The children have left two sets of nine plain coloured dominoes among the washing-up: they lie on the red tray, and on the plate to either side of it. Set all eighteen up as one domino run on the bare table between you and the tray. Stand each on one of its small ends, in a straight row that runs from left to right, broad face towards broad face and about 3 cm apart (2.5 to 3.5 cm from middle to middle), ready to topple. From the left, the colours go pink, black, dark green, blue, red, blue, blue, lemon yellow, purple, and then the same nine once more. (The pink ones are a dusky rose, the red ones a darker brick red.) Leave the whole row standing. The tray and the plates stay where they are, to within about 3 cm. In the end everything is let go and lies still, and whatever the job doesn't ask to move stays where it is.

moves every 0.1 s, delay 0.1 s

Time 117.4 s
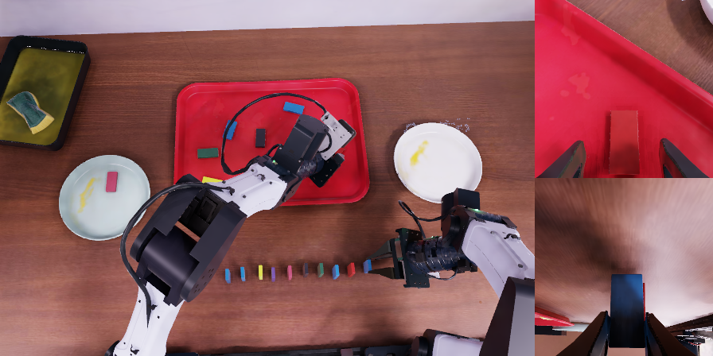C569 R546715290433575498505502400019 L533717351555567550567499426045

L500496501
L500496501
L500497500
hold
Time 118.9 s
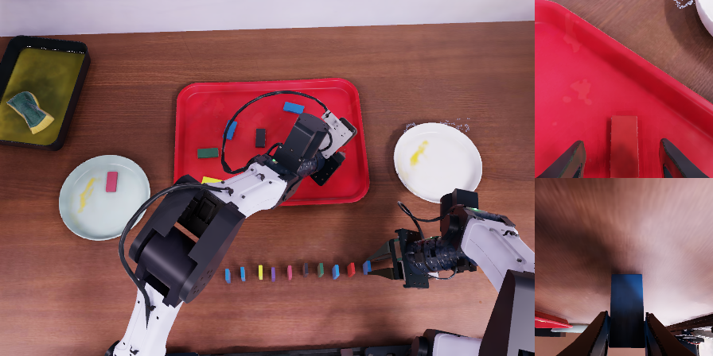C569 R546716290433574497505501400019 L533716352556566550567499426045

R499502497497500501535 L497527495495500503494
R499502497497500501535 L497527495495500503494
R499503498497500501519 L497527495495500503488
R500502499 L497527495495500503488
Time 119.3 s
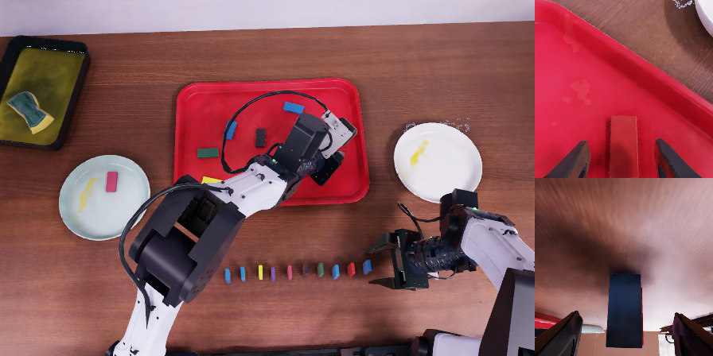C569 R546717289433574496505499400053 L533716351556567549567499426036

R502497500502501500500 L498522496496500503488
R504492502507503499500 L499512498498500502488
R506486503513504497500 L501491501501500499488
R508482505517505496500 L502478503503500497488
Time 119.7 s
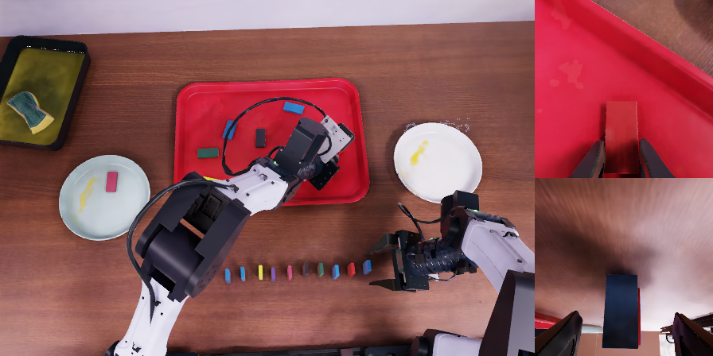C569 R547715289434575501503504400053 L533721351554569547567498426019

R509477510519500496500 L502473502504500497490
R509475513519495496500 L501467501505500497494
R506475518518488496494 L495459496501497494494
R505472527521483495494 L490453491497495491494
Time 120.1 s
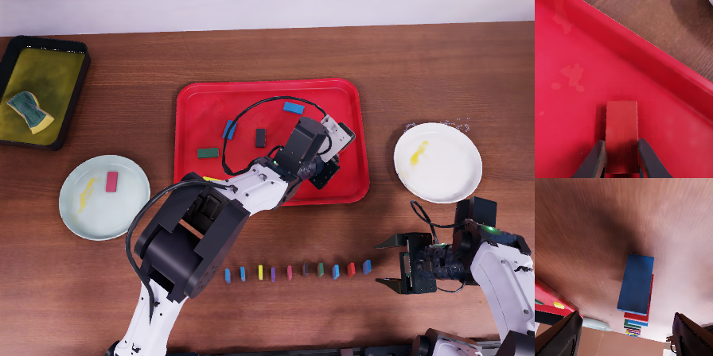C569 R549708292437576513508523403049 L533716351556567548567498426019

R502472533522481495495 L481457483490491488504
R498475533521479495500 L475466475484488487500
R493479533520478495500 L468477473479486487500
R492480534521478495500 L465481473478484487500
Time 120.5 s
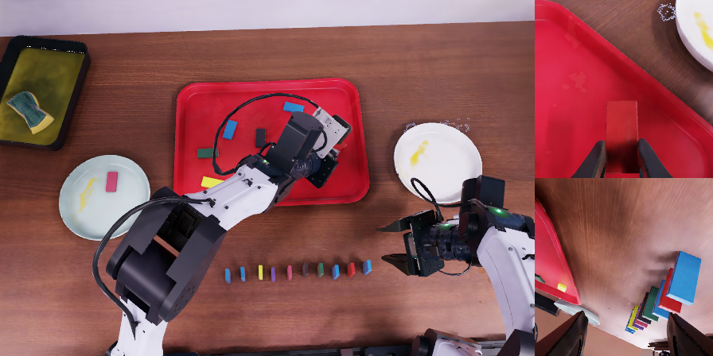C569 R549702301437576515527540412046 L527706343559568544573480434019

R491483534521479495500 L465483473478484487500
R490483536522479495500 L466485471478484487500
R489484536521479495500 L467487471478483488500
R488485536521478495500 L466491471477483488500
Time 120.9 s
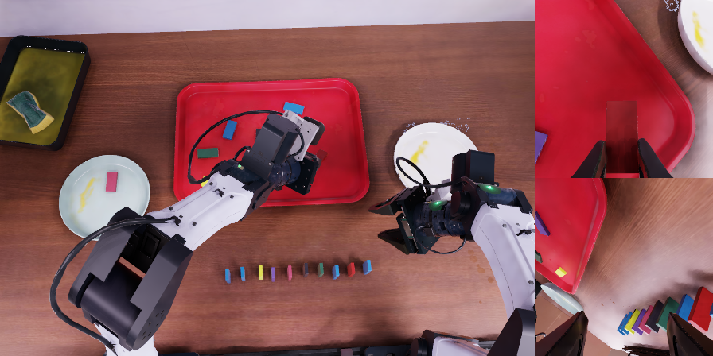C569 R546700310437576516544552426046 L519703336559571538578462450019

R488487536522478495500 L467493471477483489500
R488488536522478495500 L467495471477482489500
R487488536522479495500 L469497471478482489500
R486489537522479495500 L469498471478482490500
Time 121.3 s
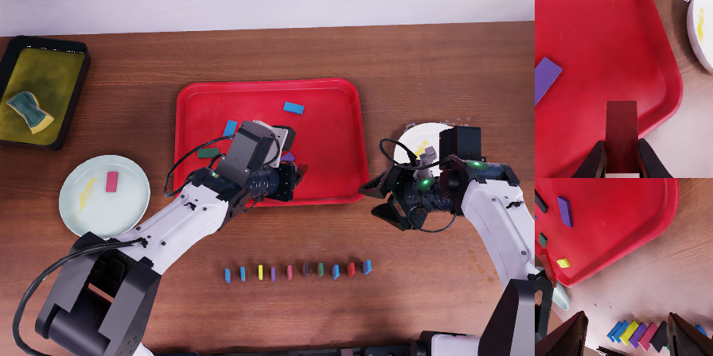C569 R542698319437576517560561448046 L510701328560573532580446473019

R486489536522478494500 L469499470478482490500
R486490536522478494500 L470500470478481490500
R486491537523478494500 L470500470478481491500
R485492537523479495500 L471502470478481491500
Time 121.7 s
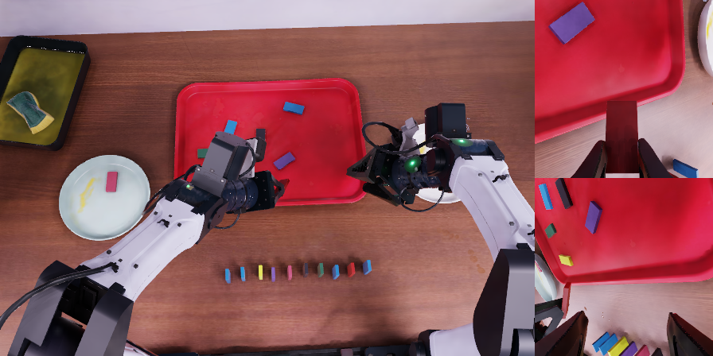C569 R538697329437575518571566474046 L501701320561574527577437500019

R485493536523479495500 L472502471479481491500
R484493535522478495500 L472503471479480491500
R484493536522478495500 L473504471479480491500
R483493537523478495500 L473505471479480491500
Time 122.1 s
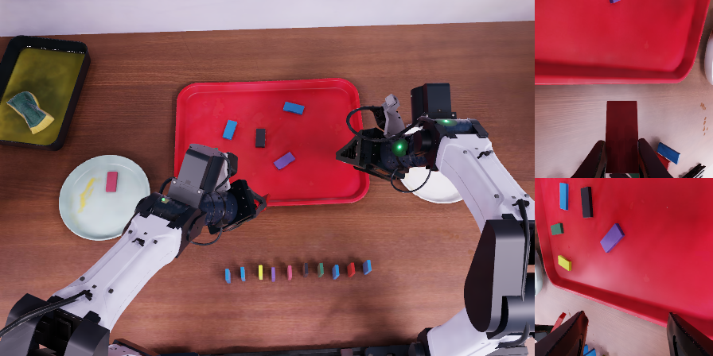C569 R534698339436574519576565501046 L492701313562575524570433527019

R483494536524478495500 L474506471479479491500
R483495536524478495500 L475507471479479491500
R483496535523478495500 L476507471479479491500
R483497535523478495500 L477508471479479491500
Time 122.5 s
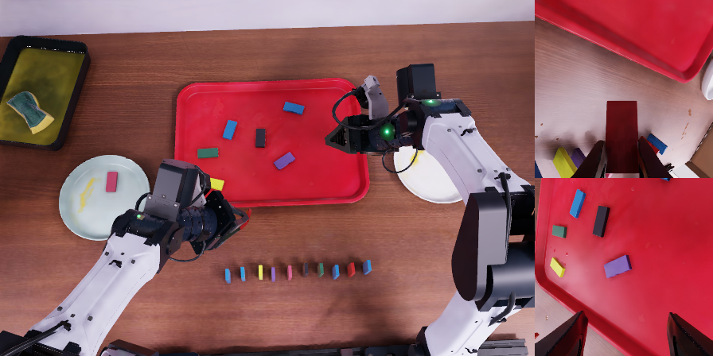C569 R529699349435573520575559530046 L485702305563574522556436553019

R482498535523479495500 L478509471480479491500
R482499535524479495500 L479509471480479491500
R482500534524479495500 L480510471480479491500
R482501534523478495500 L482511472480479491500
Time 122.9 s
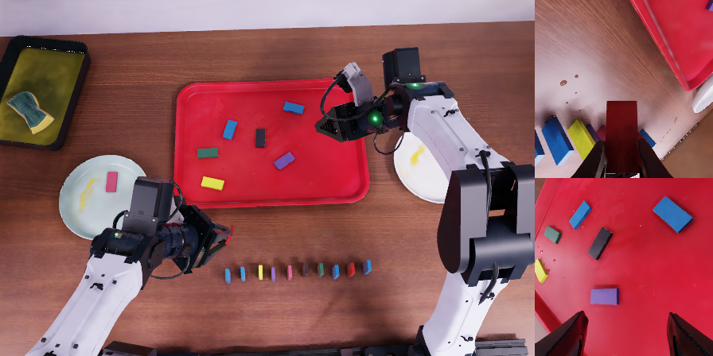C569 R524701360434572522568545558046 L477703297565573522536445576019

R482502533523478495500 L483512472480478491500
R482503532523478495500 L484513472480478491500
R482506530523478495500 L487515474480479491500
R482508529523478496500 L489516475479480491500
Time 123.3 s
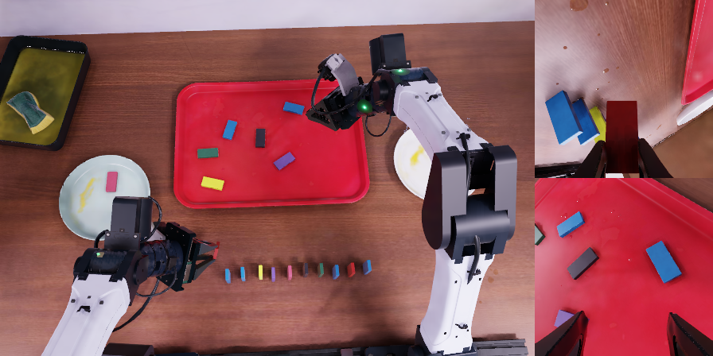C569 R520705370433571523556527578046 L472706291565572523514458590019

R483511527522479496500 L492518477477483491500
R484512524521480497500 L495517479477486492500
R486507518517484498500 L498515483481489494500
R487505514515486499500 L500514485482492495500
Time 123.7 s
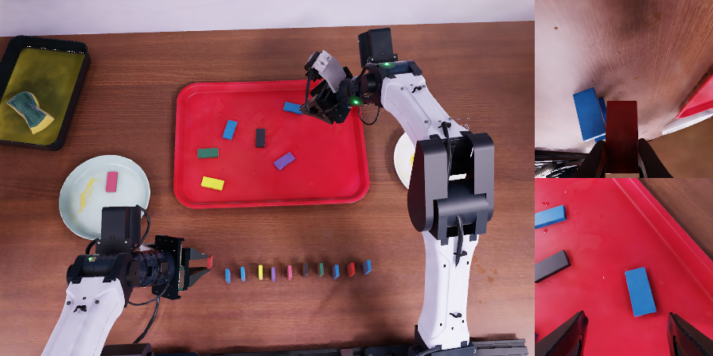C569 R518711375433570523544513589046 L470709288567572519502473596019

R488503512514488499500 L500513486484493496500
R489503511513489500500 L500512488484494496500
R490503508510490500500 L500508491488494497500
R490503506508492501500 L500506493490496497500
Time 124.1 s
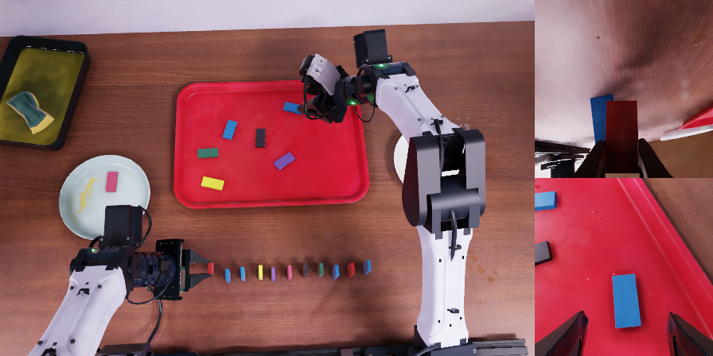C569 R517714378432570524536502593046 L471712286568572512497486599019

R490502506507493501500 L500504495492496498500
R491502504506494502500 L500504496493497498500
R491504503505494502500 L500503498494497499500
R491503502503495502500 L500502499495498499500
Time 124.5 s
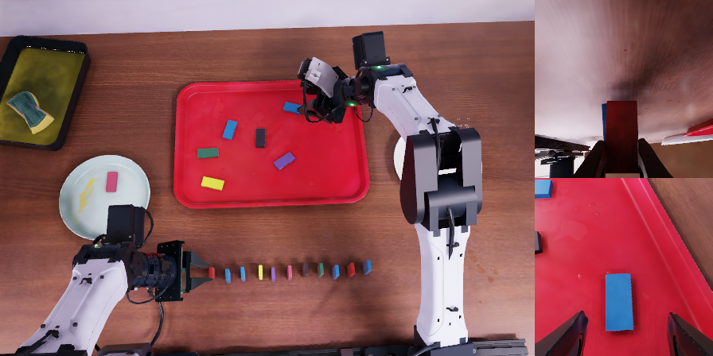C569 R517716379432569525532497595046 L471714285569572508496493600019

R491502501502496502500 L500500500496498499500
R491499501501496502500 L500499500497498499500
R491496501502497503500
R491496502502497503500 L500499498
